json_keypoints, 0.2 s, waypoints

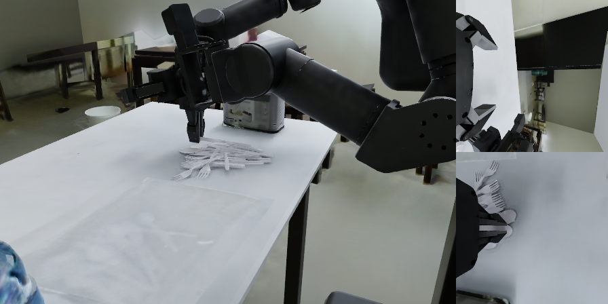R 460 -5 38, 3 0 -100, 9 -100 1, 12. L 454 213 201, 94 -17 -30, -17 -99 1, 107. Camera -50 860 392, 40 -84 -37, -90 -44 0
{"right": {"points": [456.3, -4.4, 158.1, 458.5, 11.1, 38.1, 461.3, -20.6, 38.3]}, "left": {"points": [341.0, 233.3, 236.8, 443.2, 151.1, 202.3, 464.6, 275.8, 200.6]}}

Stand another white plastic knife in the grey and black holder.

{"right": {"points": [422.7, -7.7, 196.8, 426.9, 2.6, 76.9, 428.7, -17.3, 77.0]}}
